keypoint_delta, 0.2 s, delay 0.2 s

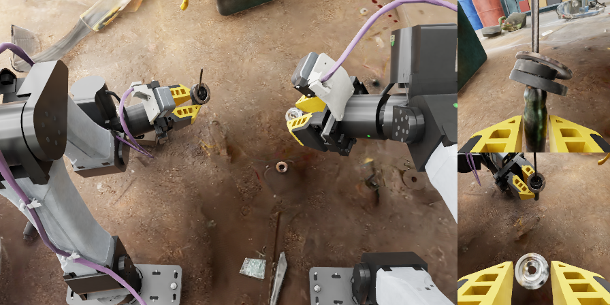R 76 484 246, -71 61 35, 44 0 90, 27. L -105 600 340, 92 10 38, 35 21 -91, 17. Camera 683, -6 93 36, 100 6 0

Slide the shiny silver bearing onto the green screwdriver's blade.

R409419517500480543503473528 L500500500494496516506504484
